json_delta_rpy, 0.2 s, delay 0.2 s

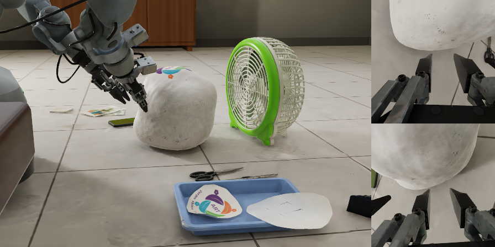R 354 -49 155, 49 41 -77, 13 -91 -40, 28. L 337 56 157, 59 -31 -75, 13 -87 47, 29. Camera -77 -1175 424, 43 86 -26, 89 -45 0

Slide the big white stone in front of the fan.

{"right": {"position": {"x": -12.3, "y": -9.6, "z": 10.2}, "rotation": {"roll": -0.2, "pitch": 0.4, "yaw": -0.1}, "grip": 0.74}, "left": {"position": {"x": -14.3, "y": 5.4, "z": 10.2}, "rotation": {"roll": -0.2, "pitch": 0.1, "yaw": -0.1}, "grip": 0.74}}
